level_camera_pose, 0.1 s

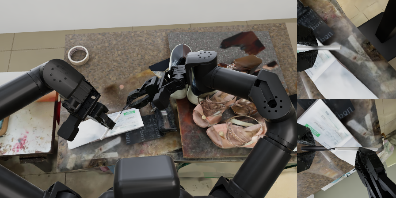R -67 897 367, -74 66 -15, -64 -61 48, 12. L -142 886 269, 25 96 -9, -84 26 48, 7. Camera 990, 1 92 40, 100 -1 0
R483724342426566485436439548012 L465721317525596491416526548007

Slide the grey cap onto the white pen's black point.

R483724342426566485436439548000 L465721318526596492418527550000
